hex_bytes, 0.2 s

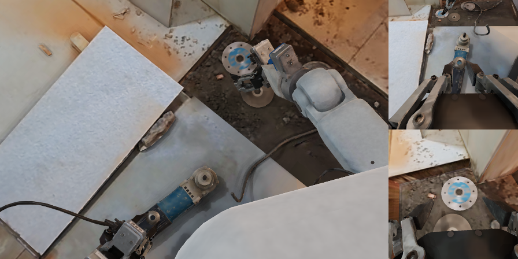R 126 1189 445, -39 78 50, 79 0 62, 96. L -85 1034 62, 43 71 56, 79 0 -61, 27. Camera 1190, 0 97 23, 100 0 0

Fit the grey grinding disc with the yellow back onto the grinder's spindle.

6BA7A16EE81D89D7E20B8800800800800800800FFF
